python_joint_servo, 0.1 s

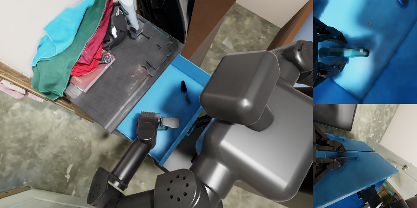R joints 65 -25 6 -119 62 -28 10, 49 -54 -136, 42 70 -58, 81 -1 58, 15. L joints -48 45 -98 -121 -44 26 -73, 242 98 -175, 0 0 -100, -53 85 0, 56. Camera 135 201 835, 16 -21 -96, -79 -61 0
right.servo_j([1.127, -0.445, 0.102, -2.070, 1.090, -0.495, 0.171])
right.gripper.move(0.015)
left.servo_j([-0.836, 0.791, -1.703, -2.106, -0.764, 0.456, -1.280])
left.gripper.move(0.056)

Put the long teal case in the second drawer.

right.servo_j([1.129, -0.444, 0.103, -2.069, 1.093, -0.490, 0.179])
right.gripper.move(0.004)
left.servo_j([-0.833, 0.787, -1.706, -2.099, -0.766, 0.452, -1.274])
